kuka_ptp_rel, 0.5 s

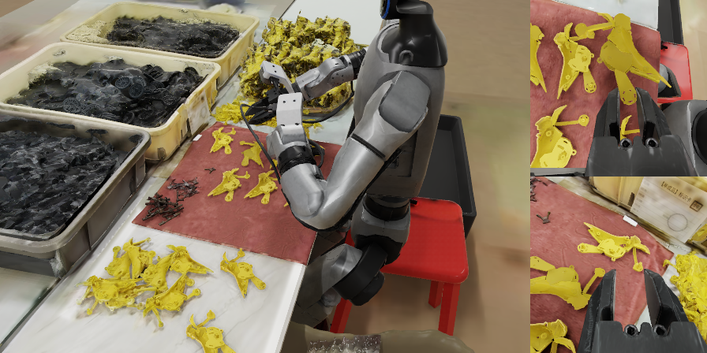R joints -1 -50 23 -14 39 18 -4, 312 -177 58, 83 28 -48, 39 -90 16, 27. L joints -34 38 -48 -27 -45 59 -29, 166 -49 64, -11 -78 -62, -96 -7 27, 16. Camera 51 863 687, 17 -78 -60, -98 -21 0

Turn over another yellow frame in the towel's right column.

R: PTP_REL {A1 -9.94, A2 3.70, A3 -1.20, A4 6.47, A5 8.36, A6 13.22, A7 -2.84}
R: GRIP(26.2)
L: PTP_REL {A1 -0.08, A2 -3.54, A3 -5.54, A4 -5.36, A5 4.40, A6 4.99, A7 8.56}
L: GRIP(0.0)
